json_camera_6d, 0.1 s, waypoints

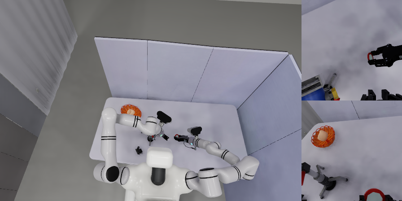R 201 273 1346, -54 -1 84, 84 -10 53, 41. L 90 241 1198, 27 37 89, 75 49 -44, 20. Camera 1399, 2 -50 -86
{"right": {"position": [0.201, 0.273, 1.346], "rotation": [-0.080, -0.995, -0.065, 0.840, -0.102, 0.534], "gripper": 0.041}, "left": {"position": [0.090, 0.241, 1.198], "rotation": [0.601, -0.786, 0.143, 0.751, 0.494, -0.439], "gripper": 0.020}}

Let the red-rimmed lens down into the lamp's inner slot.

{"right": {"position": [0.200, 0.275, 1.343], "rotation": [-0.098, -0.987, -0.130, 0.819, -0.154, 0.553], "gripper": 0.028}, "left": {"position": [0.090, 0.240, 1.198], "rotation": [0.603, -0.785, 0.142, 0.749, 0.495, -0.441], "gripper": 0.019}}
